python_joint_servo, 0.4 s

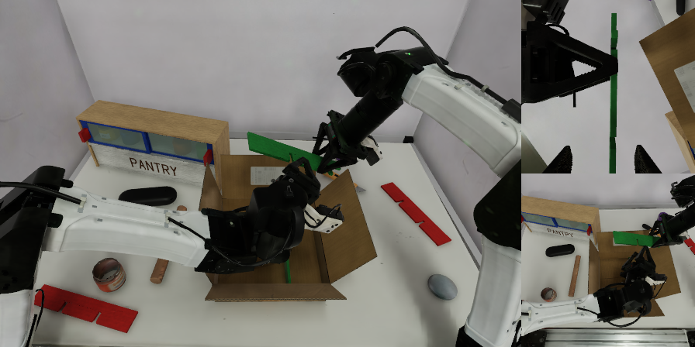R joints 28 109 116 -78 -23 112, 333 -139 253, 7 49 -87, 98 15 16, 43. L joints -77 115 86 21 -61 112, 267 -82 278, 96 -26 -6, 7 48 -87, 50. Camera -183 -18 678, 74 0 -67, 2 -100 2
right.servo_j([0.494, 1.901, 2.028, -1.363, -0.410, 1.950])
right.gripper.move(0.043)
left.servo_j([-1.336, 2.014, 1.506, 0.370, -1.068, 1.954])
left.gripper.move(0.050)

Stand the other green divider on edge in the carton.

right.servo_j([0.494, 1.890, 2.043, -1.379, -0.417, 1.955])
right.gripper.move(0.032)
left.servo_j([-1.337, 2.014, 1.506, 0.359, -1.064, 1.955])
